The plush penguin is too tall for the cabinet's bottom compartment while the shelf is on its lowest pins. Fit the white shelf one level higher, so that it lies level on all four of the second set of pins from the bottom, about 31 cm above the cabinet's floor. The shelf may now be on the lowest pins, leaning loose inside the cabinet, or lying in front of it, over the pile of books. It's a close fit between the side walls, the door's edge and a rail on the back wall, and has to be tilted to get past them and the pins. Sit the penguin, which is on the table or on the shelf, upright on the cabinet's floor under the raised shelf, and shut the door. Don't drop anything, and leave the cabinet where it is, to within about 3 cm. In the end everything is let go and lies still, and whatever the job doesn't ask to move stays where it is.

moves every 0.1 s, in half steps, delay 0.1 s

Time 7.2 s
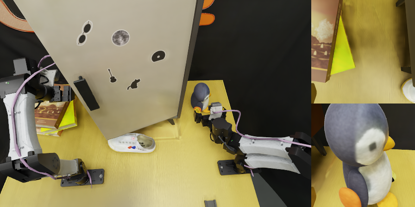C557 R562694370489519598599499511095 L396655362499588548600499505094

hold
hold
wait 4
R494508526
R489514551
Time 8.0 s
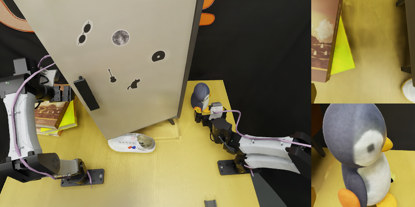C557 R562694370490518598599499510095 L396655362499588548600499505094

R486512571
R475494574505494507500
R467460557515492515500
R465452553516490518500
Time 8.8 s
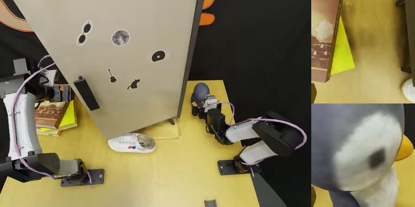C557 R562702383492523597600497509095 L396655362499588548600499505094

R483472531509494507500
R485478533507496507500
R485478533505496507500
R485478533505496507500
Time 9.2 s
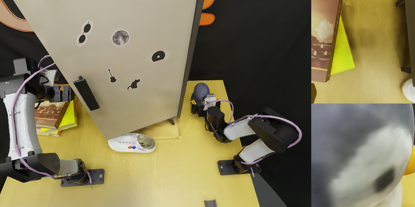C557 R561701387491522597600497509095 L396655362499588548600499505094

R485480533506496505500
R486484527506496505500
R488484519506496505500
R489480515506496505500
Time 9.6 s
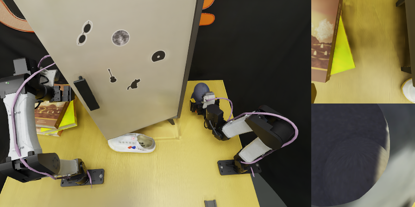C557 R560702389491522597599498510095 L396655362499588548600499505094

R491478515508496505500
R491478515506498505500
R491478513506498505500
R493482511506498503500
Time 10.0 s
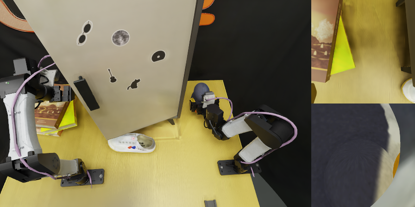C557 R560701390490521597599499510095 L396655362499588548600499505094

R495490506
R498496504
hold
hold
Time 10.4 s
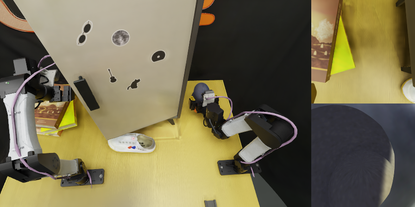C557 R559699391489519598599499511095 L396655362499588548600499505094

R500500500500500500495
R500500500500500500495
R500502498500500500492
R502500500500500500492
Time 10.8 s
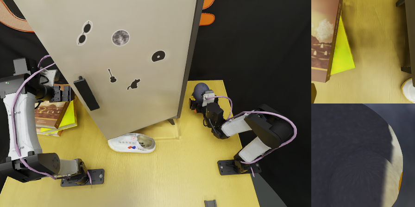C557 R559699391489518598599499511089 L396655362499588548600499505094

R502502500500500500492
R502502498498500500492
R500502498498500500492
R500502498498500500492
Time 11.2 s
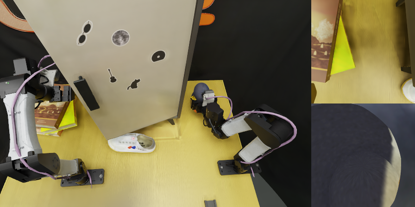C557 R559699392489518598599499511078 L396655362499588548600499505094

R502502498498500500492
R502502498498500500492
R500502498498500500492
R500502498498500500492
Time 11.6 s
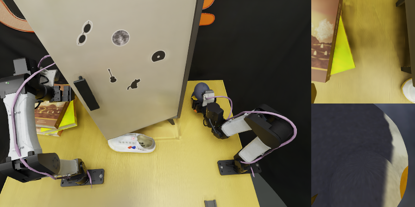C557 R559699392489518598599499511068 L396655362499588548600499505094

R500502498498500502492
R500502498500500502492
R500502500500500502492
R500502500500500502492
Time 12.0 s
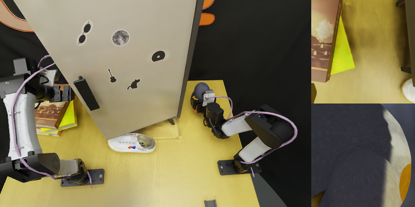C557 R559699392490518598599499511063 L396655362499588548600499505094

R500502500500500502495
R498502498500500502495
R498502498500500502506
hold
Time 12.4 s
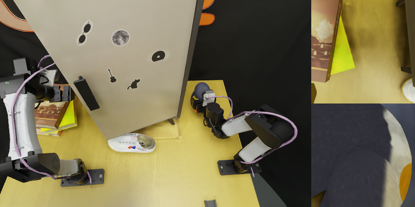C557 R559699392490518598599499510062 L396655362499588548600499505094

hold
hold
R501476490 L500500500500500500460
R502448480 L500500500500500500460
R504438454498498498500 L500500500500500500460
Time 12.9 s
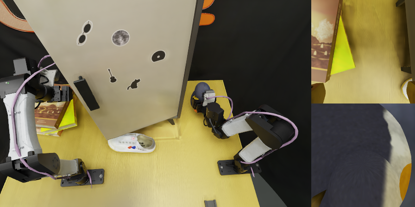C557 R560698392490518598599500510062 L396655362499588548600499505077

R504434436502496498500 L500500500500500500477
R509458443 L500500500500500500486
R518486433499502492500 L504492496510500501500
R525500428495502488500 L507482495520500502500
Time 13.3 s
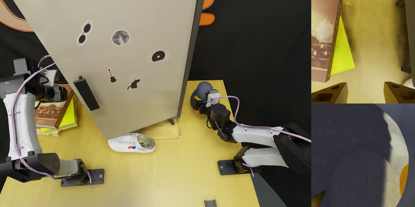C557 R558687383484516597599504516062 L396655362499588548600499505034

R524492414497502490500 L511474491530500503500
R524484440501504492500 L511470493528500503500
R524486440503506492500 L512466497532498501500
R524498434499504488500 L512468503534500499500
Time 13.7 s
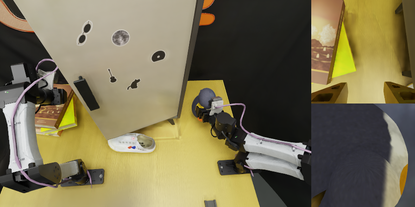C557 R558684370479517596598504520062 L396653359497582557600501505034

R522494418499502490500 L516470501536500499500
R523492444501504492500 L514470503530500499500
R519496449501504490500 L516464505532502499500
R511496445503500488500 L516462505536502497500
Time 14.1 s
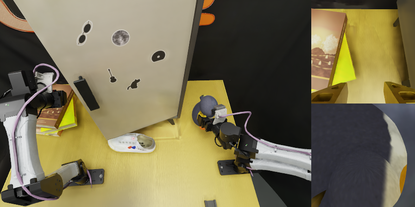C557 R558683358473518595596505527062 L398650358495573568600502506034

R498490430503492490500 L516466503536502497500
R490480429506488497500 L518458500540502498500
R490472437506490499500 L520450502544502500500
R483468440508490501500 L520452504544502500500
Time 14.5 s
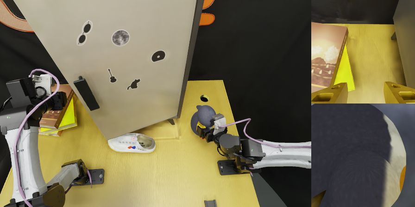C557 R553685345461520590592501540062 L399647356494562578600501507034

R479470440508488501500 L518452504544502500500
R477472440508486503500 L514450503544500500500
R475470442508486503500 L512450501544500500500
R471468443508484505500 L512448501544500500500
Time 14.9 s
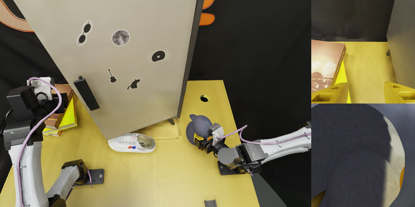C557 R547685332447521582584500555062 L402643355495547588600501505034

R465466443507484507500 L510446499544500500500
R463466442507482507500 L512444497546500500500
R455464444505482511500 L510444497544502500500
R447460443503482512500 L512446497544502498500
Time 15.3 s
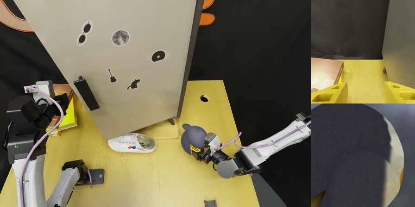C557 R540686321435523572574497567062 L405638353497529596600500503034

R439458440503480514500 L511442495544502498500
R452458455503484512500 L508450497536502499500
R446460453501482512500 L509450493536502499500
R440458448501480512500 L509448491538502499500
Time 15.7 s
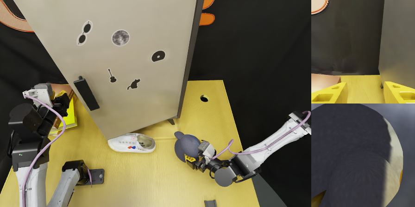C557 R532686313428522565566496575062 L407633352498513599600500502034

R427462437501474510500 L513450487540504498500
R441462446501478512500 L509452489534502497500
R439458446499478514500 L509450489536502497500
R433454440499476514500 L509448487538502497500
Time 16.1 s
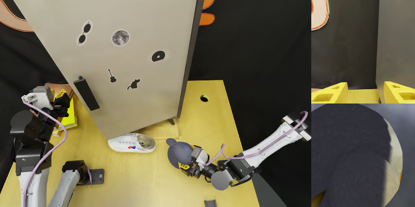C557 R524687306421523557558496582062 L409630351501499600600500499034

R422458431499472512500 L512450483540504498500
R439456442499476512500 L507452485534502497500
R437456442499474514500 L508450483536502497500
R433456440499474514500 L510448483538502497500
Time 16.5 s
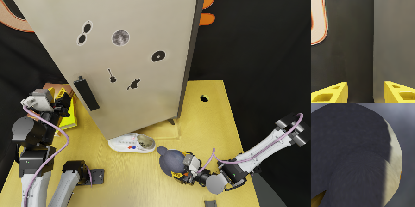C557 R515688298415523547548497588062 L411626350503485599600500497034

R422460431501470512500 L512450479540504498500
R437460444501476514500 L506454480534502497500
R437458446501476514500 L504450478536500499500
R431462446499476516500 L506448476540502500500
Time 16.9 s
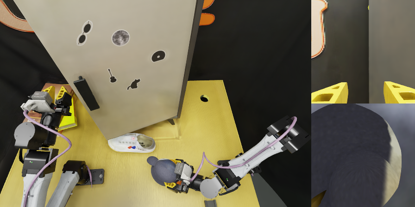C557 R507689289410524535535497594062 L413622349506472596600499494034

R419464438499472514500 L512450475542504500500
R413470436499470516500 L506458476534502499500
R413472436499470516500 L502462478526500500500
R413472438498470518500 L496470482518496500500
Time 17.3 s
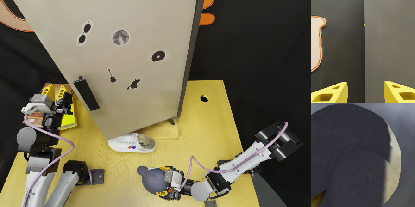C557 R497692281406526523523498597062 L415618348508459591600499491034

R413474440500470518500 L497480486512498501500
R415472444500470518500 L497488490508498501500
R422470449500474518500 L499492492
R438464458500478518500 L501496494
